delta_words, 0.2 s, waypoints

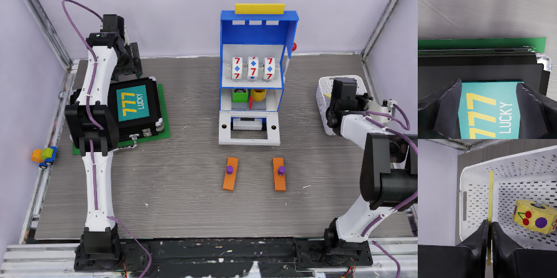R 420 848 613, 66 48 58, 5 73 -68, 4. L -296 852 733, -10 87 49, 98 0 19, 65. Camera 970, -2 87 49, 100 2 0

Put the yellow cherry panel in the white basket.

R down 9 away 2 tipaway 2 cw 1 close 4 L down 1 tipaway 0 open 1
